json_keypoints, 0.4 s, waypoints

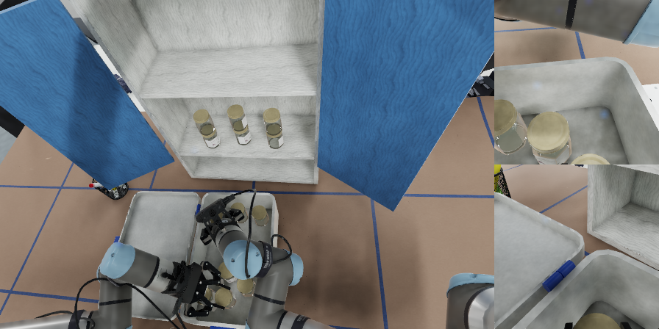R 464 81 83, 56 47 -68, 64 -77 0, 47. L 241 30 78, -12 -65 -75, -98 18 0, 47. Camera 149 -198 923, 51 20 -84, 10 -98 -18
{"right": {"points": [396.6, 25.0, 164.5, 442.3, 107.3, 82.7, 485.5, 55.5, 82.5]}, "left": {"points": [254.9, 108.3, 168.1, 207.7, 35.9, 78.3, 274.1, 24.0, 78.3]}}

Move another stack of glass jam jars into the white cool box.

{"right": {"points": [395.5, 25.3, 166.6, 436.2, 113.5, 84.9, 489.2, 50.3, 84.7]}, "left": {"points": [255.0, 108.3, 172.6, 200.3, 36.6, 83.3, 281.7, 22.1, 83.3]}}
